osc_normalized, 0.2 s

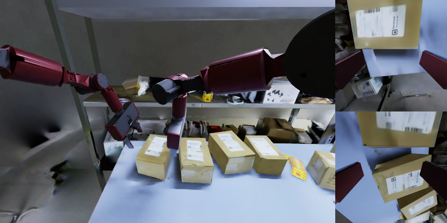R 578 -33 175, 21 1 -98, 95 -24 20, 92. L 629 152 171, 13 -30 -94, -95 25 -21, 91. Base. Head 0 26. Camera 85 0 572, 90 0 -44, 1 -100 0

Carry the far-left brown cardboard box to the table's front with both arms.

[0.000, 0.000, 0.000, 0.000, 0.000, 0.000, -0.99, 0.000, 0.000, 0.000, 0.000, 0.000, 0.000, -0.99, 0.055, 0.022, 0.000, 0.000, 0.000]
